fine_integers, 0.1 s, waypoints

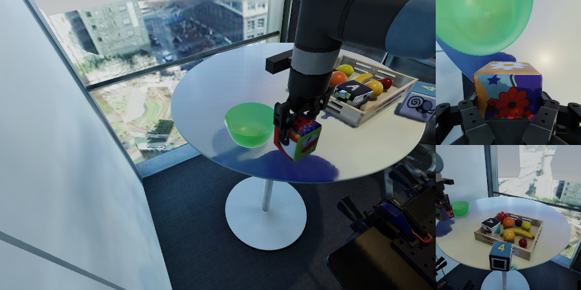R 420 223 117, 0 0 -100, 6 -100 0, 67. Camera 150 525 463, 66 -24 -72, -42 -90 -9
42042,22345,11749,31376,865,-34,6664

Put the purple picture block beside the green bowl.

41673,25087,11259,31369,1239,-17,2665
